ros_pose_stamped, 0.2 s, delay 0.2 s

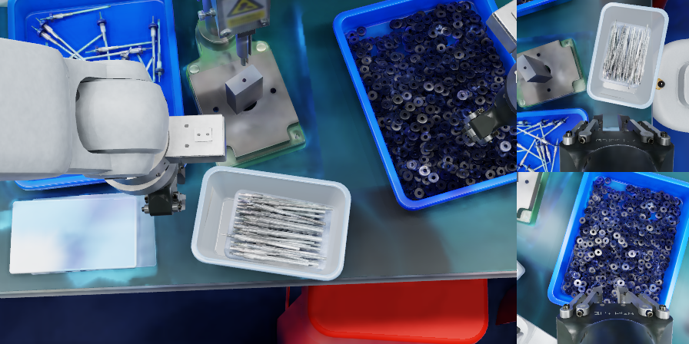R 472 -285 92, 12 9 -99, 54 -84 -1, 22. L 387 80 117, 8 -11 -99, -100 -3 -8, 24. Camera 125 -11 1015, 30 0 -95, -1 -100 0
right_pose: {position: {x: 0.4719, y: -0.2854, z: 0.0921}, orientation: {x: -0.957, y: -0.281, z: -0.073, w: 0.028}}
right_gripper: {position: 0.0218}
left_pose: {position: {x: 0.3866, y: 0.0801, z: 0.1175}, orientation: {x: 0.715, y: -0.695, z: 0.070, w: 0.012}}
left_gripper: {position: 0.0238}

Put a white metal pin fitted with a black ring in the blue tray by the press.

right_pose: {position: {x: 0.4726, y: -0.2875, z: 0.0927}, orientation: {x: -0.956, y: -0.282, z: -0.073, w: 0.023}}
right_gripper: {position: 0.0211}
left_pose: {position: {x: 0.3901, y: 0.0340, z: 0.1030}, orientation: {x: 0.647, y: -0.762, z: 0.002, w: -0.002}}
left_gripper: {position: 0.0106}
